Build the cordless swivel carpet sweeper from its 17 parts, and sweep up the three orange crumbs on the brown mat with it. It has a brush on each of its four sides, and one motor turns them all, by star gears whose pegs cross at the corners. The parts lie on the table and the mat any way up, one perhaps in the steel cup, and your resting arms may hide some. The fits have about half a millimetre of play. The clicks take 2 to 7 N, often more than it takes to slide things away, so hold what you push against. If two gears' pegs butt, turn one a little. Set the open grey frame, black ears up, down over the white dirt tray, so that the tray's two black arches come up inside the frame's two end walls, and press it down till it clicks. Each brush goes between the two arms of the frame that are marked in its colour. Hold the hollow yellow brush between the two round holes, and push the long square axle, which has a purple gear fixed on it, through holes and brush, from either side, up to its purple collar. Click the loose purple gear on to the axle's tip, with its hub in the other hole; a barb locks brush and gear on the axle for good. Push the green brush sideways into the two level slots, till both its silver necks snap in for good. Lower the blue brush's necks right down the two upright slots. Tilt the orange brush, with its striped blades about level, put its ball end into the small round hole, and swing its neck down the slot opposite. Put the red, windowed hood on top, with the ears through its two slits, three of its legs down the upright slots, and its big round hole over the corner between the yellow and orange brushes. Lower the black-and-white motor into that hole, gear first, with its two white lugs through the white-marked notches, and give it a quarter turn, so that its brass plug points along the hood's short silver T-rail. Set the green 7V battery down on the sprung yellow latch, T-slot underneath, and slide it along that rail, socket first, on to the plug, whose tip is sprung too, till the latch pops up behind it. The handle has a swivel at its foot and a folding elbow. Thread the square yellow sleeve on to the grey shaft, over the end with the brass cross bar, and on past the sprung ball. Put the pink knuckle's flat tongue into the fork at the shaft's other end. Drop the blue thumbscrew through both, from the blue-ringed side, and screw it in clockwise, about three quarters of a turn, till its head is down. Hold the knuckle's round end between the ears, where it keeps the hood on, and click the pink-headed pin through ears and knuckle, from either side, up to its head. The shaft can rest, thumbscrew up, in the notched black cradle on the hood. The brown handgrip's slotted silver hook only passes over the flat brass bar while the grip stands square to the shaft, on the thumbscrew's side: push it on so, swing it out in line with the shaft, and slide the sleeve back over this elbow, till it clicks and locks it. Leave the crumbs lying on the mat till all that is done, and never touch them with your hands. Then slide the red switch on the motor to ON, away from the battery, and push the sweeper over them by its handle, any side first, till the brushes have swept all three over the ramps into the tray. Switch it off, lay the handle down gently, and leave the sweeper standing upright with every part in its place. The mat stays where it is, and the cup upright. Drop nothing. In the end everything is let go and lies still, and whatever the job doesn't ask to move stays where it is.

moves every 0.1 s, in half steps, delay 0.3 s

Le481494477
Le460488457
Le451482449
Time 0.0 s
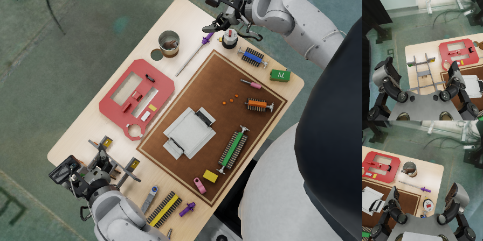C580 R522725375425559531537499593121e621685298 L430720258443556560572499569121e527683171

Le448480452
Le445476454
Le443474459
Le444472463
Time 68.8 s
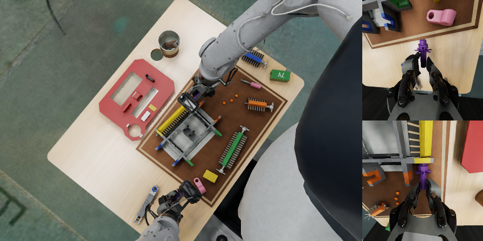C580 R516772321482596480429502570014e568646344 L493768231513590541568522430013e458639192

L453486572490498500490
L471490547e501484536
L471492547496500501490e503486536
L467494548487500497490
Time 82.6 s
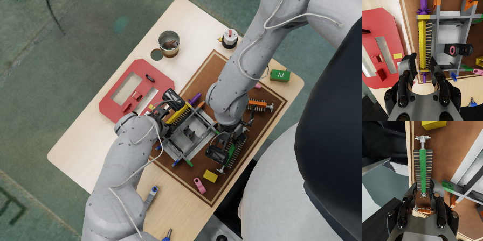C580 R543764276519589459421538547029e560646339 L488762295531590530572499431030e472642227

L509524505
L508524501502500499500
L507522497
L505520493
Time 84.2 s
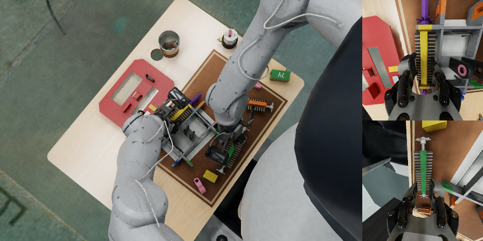C580 R543763275518589458420538547029e560646339 L493771299534588534573499431030e481652229

L500502497
L500502497
L500502497
L497502497
L497502497
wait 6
R502514493
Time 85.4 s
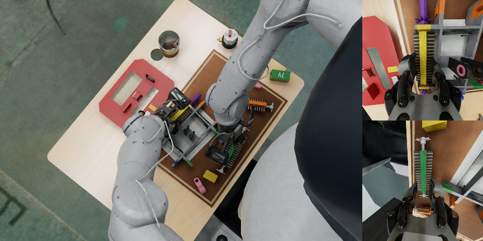C580 R543763275518589458420538547029e560646339 L493771299534588534572499431030e481652229

R506526488
R510528484
R510520490
R508516494
R508516494
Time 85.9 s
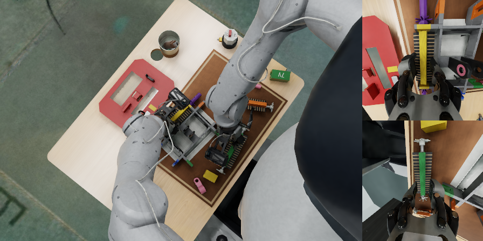C580 R543766274518589458420538547029e559648338 L493771299534588534572499431030e481652229

R508516494
R508516494
R508516494
R508516494
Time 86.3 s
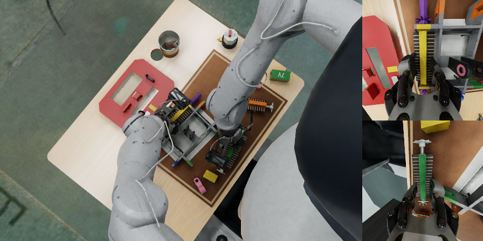C580 R544769272518589458420538547029e559650336 L493771299534588534572499431030e481652229

R507510497502500499470 L502500499500500500470
R507506499502500499470 L502500499500500500470
R506504501500500500483 L500500500500500500482
R506504501500500500485 L500500500500500500485
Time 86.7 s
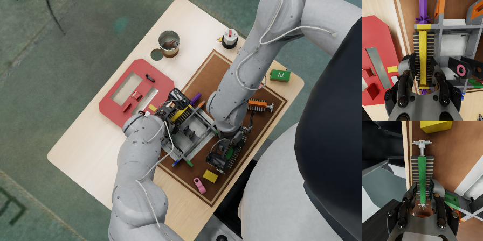C580 R544771271518589458420538547023e559652335 L493771299534588534572499431024e481652229

R506502501502500499485 L500500500500500500485
R506502501502500499485 L500500500500500500485
R506504501
R506504501
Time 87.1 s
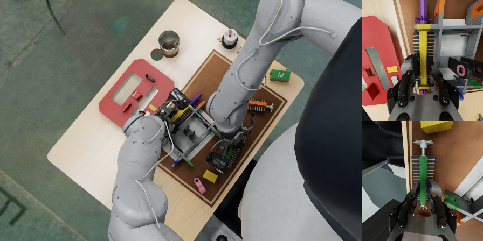C580 R544771271518589458420538546016e559652334 L493771299534588534572499431016e480652229

R506504501
R506502501
R506502501
R506502501
R506502501
R506502501
R506502501
R506502501
R506502501
R506502501
R506502501
R501486504
R498468507
R480450511503504503490
R466440512505508509490
R463458502510514515490
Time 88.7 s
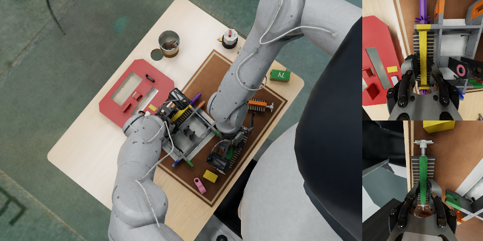C580 R545770271519589459420538546016e559651335 L493771299534588534572499431016e480652229

R464478493514520520490
R469488481514520520490
R470488478515522521490
R473490476514520520490
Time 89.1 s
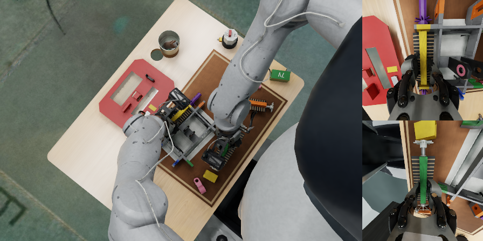C580 R539762273511592463421531553016e559645339 L493771299534588534572499431016e480652229

R477492472514520520490
R487506474510514515490
R503518472503508507490
R502522480504506505490
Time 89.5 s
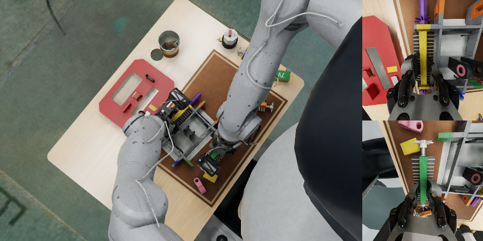C580 R531759270488596476429508570016e560647338 L493771299534588534572499431016e480652229

R501518486503504503490e491518482
R500514487
R498512491
R497512493
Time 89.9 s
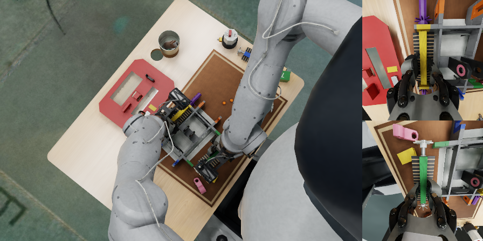C580 R530762266480596481433500574016e559652335 L493771299534588534572499431016e480652229

R495510491
R494510489
R497506493
R499502496
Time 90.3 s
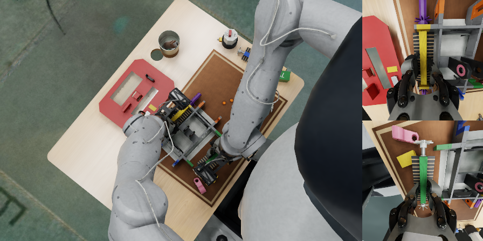C580 R529765265479596482434500575016e557654333 L493771299534588534572499431016e480652229

hold
hold
hold
hold
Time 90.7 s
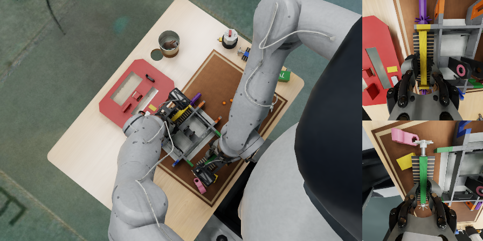C580 R528766264479596482434500575016e557655331 L493771299534588534572499431016e480652229

hold
R498502501504498502490
R497506505508496504490
R495508509505498503490
R493506511
R492504506
R491502502
R490502503500492500490
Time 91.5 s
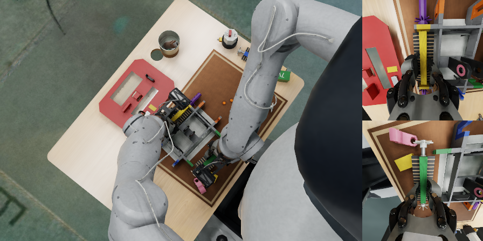C580 R527766264478596484433497574016e556655330 L493771299534588534572499431016e480652229

R491506508500486500490
R487508516501492502490
R485510517
R487508516
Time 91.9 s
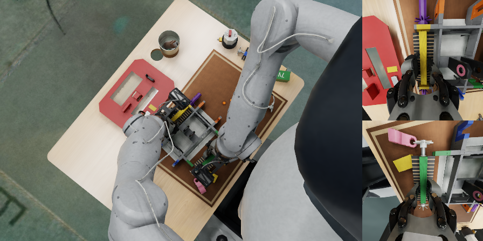C580 R526767264479596483430498571016e555655330 L493771299534588534572499431016e480652229

R487506516
R487502516
R485500517
R484498518
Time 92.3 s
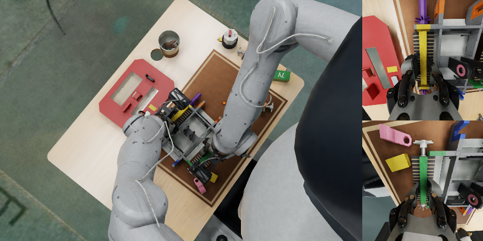C580 R524769267479596482428497570016e555654330 L493771299534588534572499431016e480652229

R484498518
R481498521504500502490 L503502500
R478498523505502503490 L506502498499502498490
R476498525504502505490 L511502494
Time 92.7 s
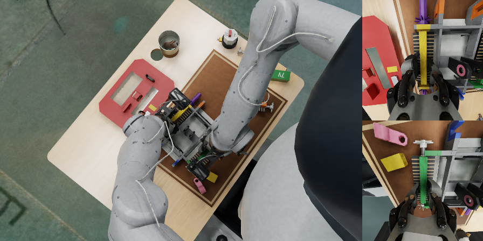C580 R522769269480596482428498569016e555654330 L493771299534588534572499431016e481652229

R476500525504502505490 L515504493
R476500525504502505490 L516504492
R473500530505504506490 L518504491496502495490
R468498534505504506490 L522506490496504495490
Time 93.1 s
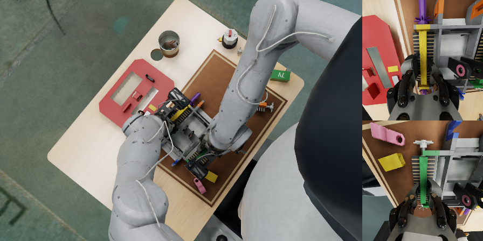C580 R521769269480596482428498569016e555653330 L493771299534588534572499431016e481653229

R468500534505504506490 L524506488496504495490
R471500534508504507490 L524506488
R471500534508504507490 L524506488
R471500534508504507490 L524506488
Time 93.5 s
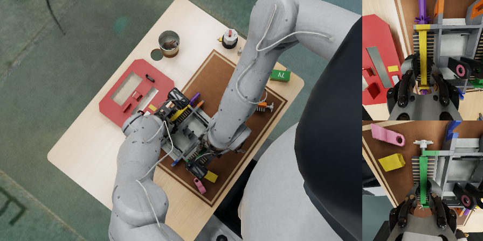C580 R521769270480596481428499569016e555653331 L493771299533588534572499431016e481652229

R472500533508504507490 L524506488
R472500533506504508490 L524506488
R472500533506504508490 L524506488
R472500533508504507490 L524506488
R472500533508504507490 L524506488
R472500533508504507490 L524506488
R472500533508504507490 L524506488
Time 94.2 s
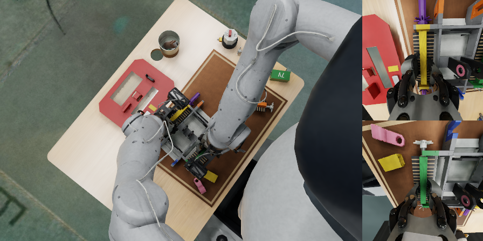C580 R521769270480596481428499569016e555653331 L493771299533588533572499431016e481653229

R472500533508504507490 L524506488
R472500533506504508490 L524506488
R472500533506504508490 L524506488
R500500500500500500490 L500500500500500500490
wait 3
R495500507
R493500508
R492500509
R489500512500502503490
R487500513
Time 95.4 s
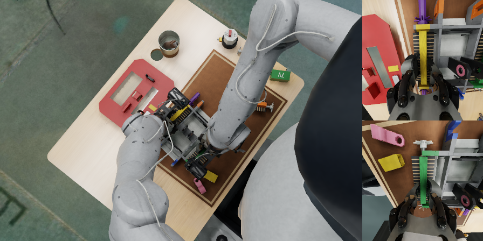C580 R521769270480596481427499569016e555653331 L492771299533588533572499431016e481653229

R485500517
R487500516
R487500516
R487500516
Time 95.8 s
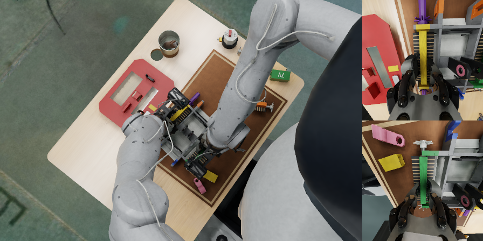C580 R521769270481596480427500569016e555653331 L492771299533588533572499431016e481653229

R487500516
R487500516
R487500516
R487500516
R487500516
R487500516
R487500516
R487500516
R487500516
R487500516
R492500509504502505490
R498500504505502506490
R502500499505502506490
R505500496
R506500495
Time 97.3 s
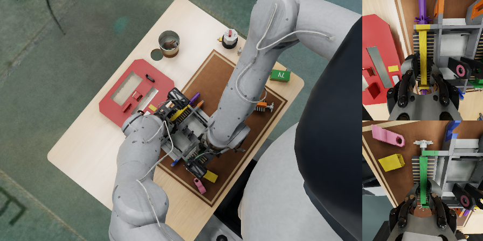C580 R521769270480596480428499569016e555653331 L492771299533588533572499431016e481653229

R503500497
R500498503
R497498505
R493498508
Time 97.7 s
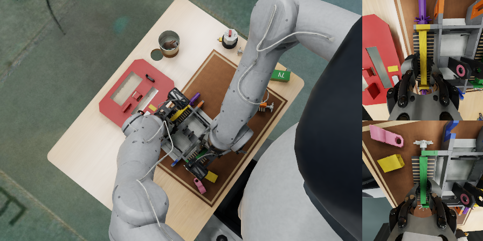C580 R521769270477596482428496570016e555653331 L493771299534588533572499431016e481653229

R492500509
R489498512
R490498510
R490498510
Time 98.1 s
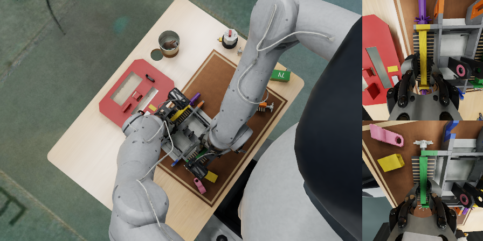C580 R521769270478596482428497569016e555653331 L493771299534588533572499431016e481653229

R492498509
R492498509
R492498509
R494500505
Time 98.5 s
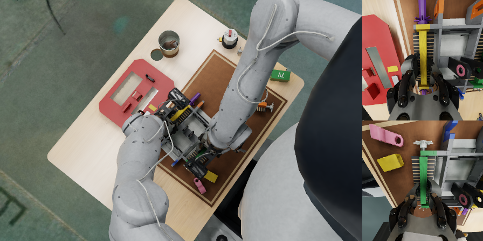C580 R520769270478596482428497569016e555653331 L493771299534588533572499431016e481653229

R495500504
hold
hold
hold
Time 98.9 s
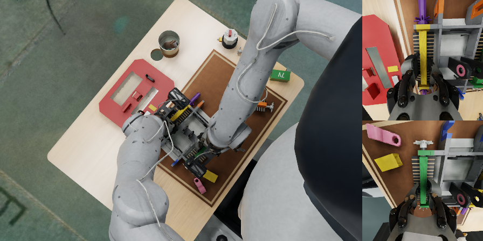C580 R520769271478596482428496569016e555653331 L493771299534588533572499431016e481653229

R495498504 L502500499
R492498506 L503502497
R489498509501500502490 L506502498
R492498506 L509502495499502498490
R492500506501500502490 L509504492
R489500509 L512504493
R486498511503502503490 L515504490497502497490
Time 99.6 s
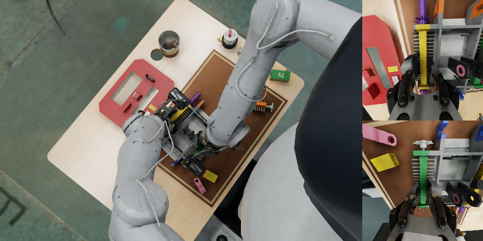C580 R518768272477596483428496569016e555652331 L493771299533588534572499431016e481653229

R484498513 L517506489496502495490
R484498513 L517506489
R484498513 L517506489
R484498513 L517506489
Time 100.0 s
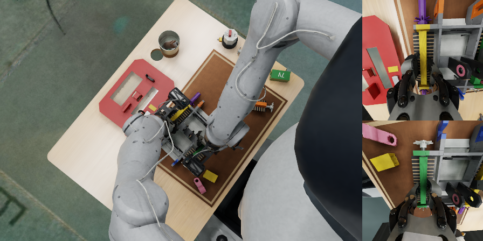C580 R518768273478596482428496569016e555652331 L493771299533588534572499430016e481653229

R484498513 L517506489
R484498513 L517506489
R484498513 L517506489
R484498513 L517506489
R484498513 L517506489
R484498513 L517506489
R484498513 L517506489
R484498513 L517506489
R484498513 L517506489
R484498513 L517506489
R489498509 L512504493
R494500505 L507502497499500498490
R497500503501500502490 L504500499
R502500499 L500500500
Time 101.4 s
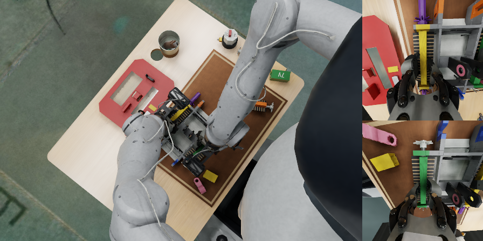C580 R518768273478596482428496569016e555652331 L493771299534588533572499430016e481653230

R503500497 L498500501
R503500497500500500515 L498500501500500500515
R503500497499500498515 L498500501501500502515
R503502497499500498512 L500498500501500502512
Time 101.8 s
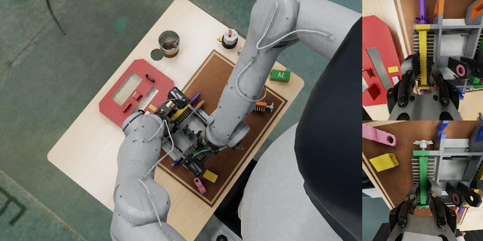C580 R518768273477596483428495569016e555652331 L493771299534588533572498430016e481653230

R507502497 L494498502
R509502495 L490496503
R511502494 L490496503
R511502494 L490496503
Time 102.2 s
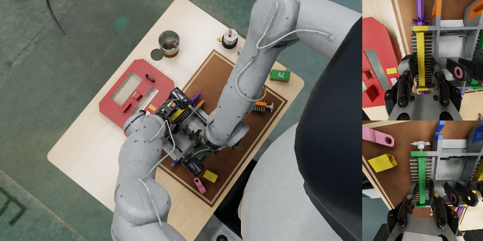C580 R517768273476596483429495570029e555652331 L494772299535588533571498430030e482653230

R509502492 L490496503
R509502492 L490496503
R509502492 L490496503
R509502492 L493498503
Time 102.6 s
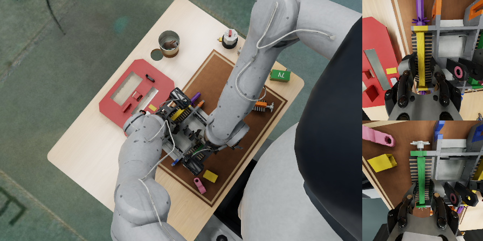C580 R517768273476596483429495570029e555652332 L494772299535588533571498430030e482653230

R509502492 L495500504
R508502494
R507502497
R506502498
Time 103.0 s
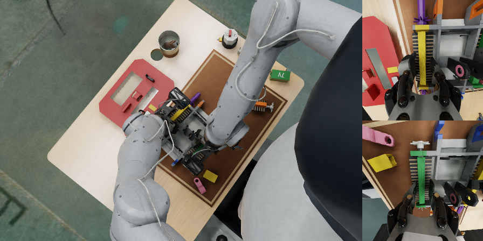C580 R518768273476596483429495570029e555652332 L493771299534588533572498430030e481653230

R506502498
R504502499
R504500499
R504500499
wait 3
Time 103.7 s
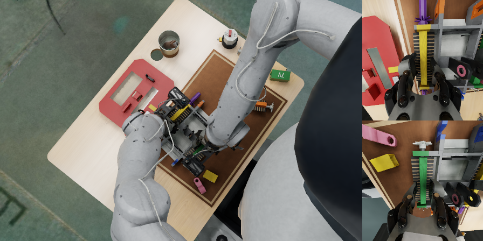C580 R518768273477596483428495570029e555652331 L493771300534588533572499430030e482653230

R505474509 L494474489
R507444515 L488448479
R511442532501508502500 L470440470
R517456546504516502500 L467446462502498499500
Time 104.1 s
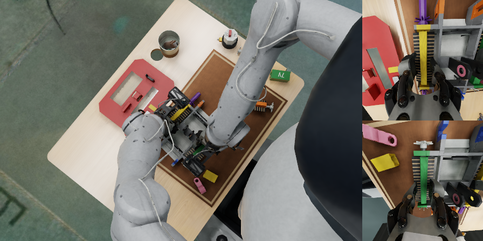C580 R519768272478596482428496569029e555651332 L493771299534588533572498430030e480652229

R527480555507522499505 L460464450503496497500
R532494559507526499505 L455476444
R533502553507524499500 L459484446502496499500
R532504552506524498500 L460486447503494497500
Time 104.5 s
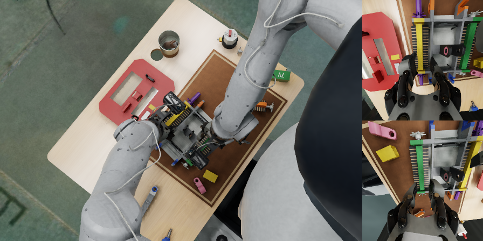C580 R522759278476596485432495573029e558645338 L490762293534588533572498430030e470642224

R533504553506524498500 L456488443503494497500
R535506556507526499500 L454490440e477474462
R537506555507526499500 L456488443502496499500e479474465
R538506554506526498500 L455488441504496499500
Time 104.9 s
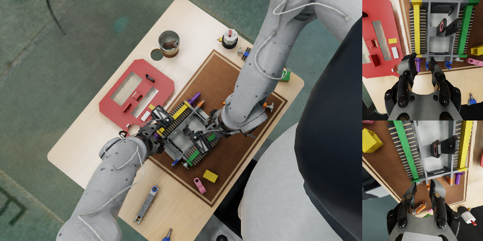C580 R528758290475597496447490585033e566644344 L481758281535586536574498433030e462636214

R536506553506526498500 L454490440504494499500
R536506553506526498500 L454490440502494499500
R536506553507526499500 L455488441502496499500
R534506555506526501500 L455488441502496499500
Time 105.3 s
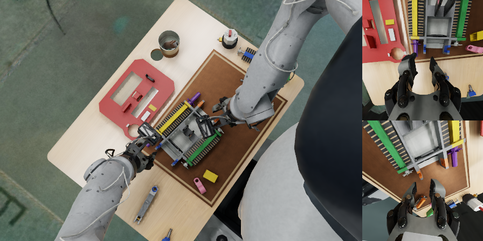C580 R534759300475597504462486591033e573644347 L474756270536585539575499434030e458633207

R536506553504526499500 L455488441503494497500
R534504558507528499500 L455488441503494497500
R533504556507526499500 L454490440
R534506555507526499500 L452490441503496500500
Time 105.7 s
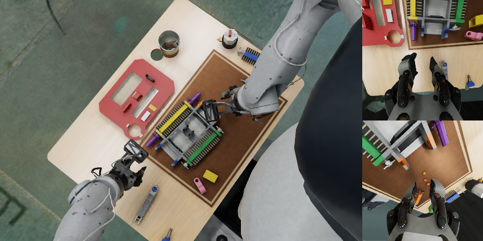C580 R542760312478597514481482596033e582644350 L465754257536583542577498436030e456629198

R534506558507528499500 L452488441504494499500
R533506556507526499500 L454490440502494499500e498490476
R535506562509528498500 L469494466e498492491
R539506564509530498500 L487496490
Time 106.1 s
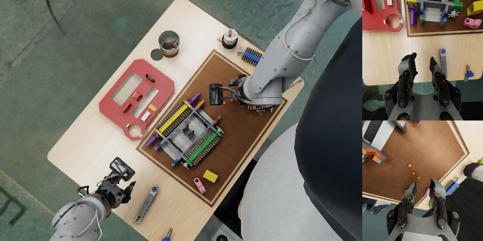C580 R549761323482596523499477597033e590644352 L457752245537582544579498438030e454627190

R533504556507526499500 L497496503
R534504555507526499500 L497498503
R533506556507526499500 L496498501
R533506553507524499500
